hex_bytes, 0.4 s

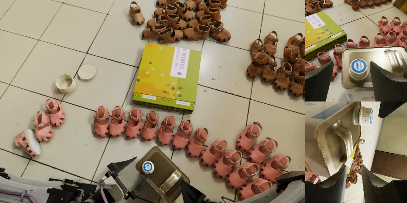R 94 691 2, -74 34 59, -22 -94 27, 24. L -38 661 58, 75 7 66, 66 3 -75, 60. Camera 965, 0 92 38, 100 0 0

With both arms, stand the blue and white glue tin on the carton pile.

8967E17FD7AA8877A8B917A28847F18178487D94EE
